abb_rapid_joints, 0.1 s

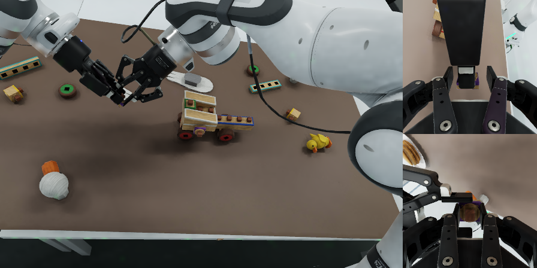R joints 21 24 15 -97 52 114 17, 445 122 163, -41 68 -61, -30 -73 -61, 31. L joints -18 3 2 -124 -54 104 86, 443 124 171, -30 -74 -60, -86 -6 51, 54. Camera 8 11 714, 52 -15 -84, -2 -99 16
T_ROB_R: MoveAbsJ [21.0,24.4,14.8,-97.4,52.3,114.1,17.1], vmax, fine, tool0;
T_ROB_R: g_MoveTo 30.7;
T_ROB_L: MoveAbsJ [-17.5,2.5,1.9,-124.3,-53.8,104.4,85.9], vmax, fine, tool0;
T_ROB_L: g_MoveTo 53.6;

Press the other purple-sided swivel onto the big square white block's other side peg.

T_ROB_R: g_MoveTo 0.1;
T_ROB_L: MoveAbsJ [-18.0,3.1,1.8,-123.8,-53.8,104.9,85.3], vmax, fine, tool0;
T_ROB_L: g_MoveTo 53.5;
